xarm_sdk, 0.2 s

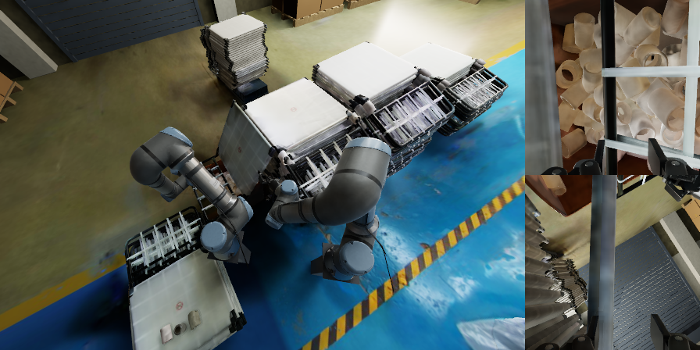R 426 152 685, 70 70 -17, -54 67 51, 49. L 478 570 452, 34 -38 -86, -53 68 -51, 40. Camera -116 -2 1587, 49 14 -86, 15 -99 -8
right.set_servo_cartesian([426.1, 152.2, 684.8, 108.7, 57.4, 150.9])
right.set_gripper_position(473)
left.set_servo_cartesian([477.8, 570.3, 452.0, -149.4, 1.8, -140.6])
left.set_gripper_position(392)

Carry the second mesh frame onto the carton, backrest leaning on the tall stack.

right.set_servo_cartesian([412.5, 148.1, 686.1, 109.0, 57.4, 151.2])
right.set_gripper_position(470)
left.set_servo_cartesian([463.4, 597.7, 480.2, -149.4, 1.7, -140.6])
